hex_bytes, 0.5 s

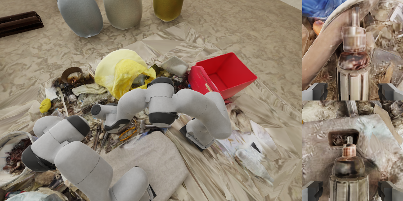R -304 956 311, 8 99 14, -86 0 51, 72. L -614 1019 163, -1 98 -20, 12 20 97, 63. Camera 1051, 0 90 44, 100 0 0

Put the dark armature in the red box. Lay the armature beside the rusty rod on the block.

8047D97DA8057FB817FE57ED8138017FB7FC803FFF
